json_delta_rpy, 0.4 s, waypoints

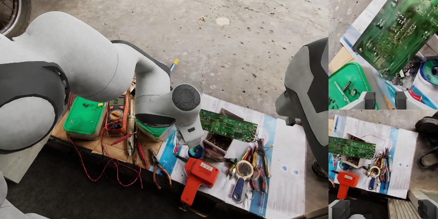R 323 -399 370, -1 3 -100, -3 -100 -3, 78. L 430 -99 124, 31 1 -95, -82 -51 -28, 22. Camera 6 -100 840, 54 8 -83, 15 -99 0

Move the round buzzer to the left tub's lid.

{"right": {"position": {"x": -0.2, "y": -0.1, "z": 0.0}}, "left": {"position": {"x": 30.9, "y": 31.3, "z": 3.3}, "rotation": {"roll": 2.2, "pitch": 8.6, "yaw": -29.9}, "grip": 0.31}}
